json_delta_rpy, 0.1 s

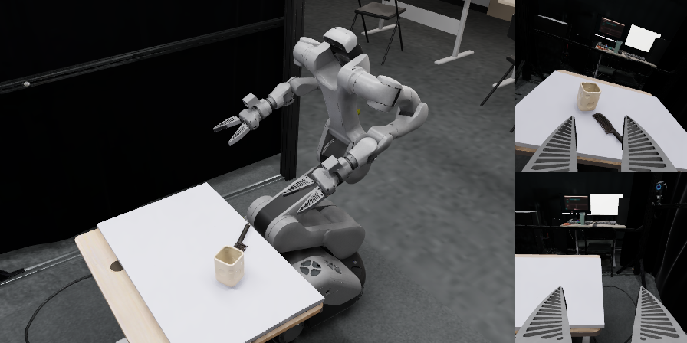R 214 -261 244, 94 0 -35, 0 -100 1, 119. L 216 253 229, 92 -7 -38, 4 -96 28, 77. Base. Camera 1057 1362 1309, -44 -70 -56, -85 53 0

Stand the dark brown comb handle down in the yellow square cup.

{"left": {"position": {"x": 4.6, "y": -4.6, "z": -1.6}, "rotation": {"roll": 1.9, "pitch": 0.5, "yaw": -3.6}, "grip": 0.65}}
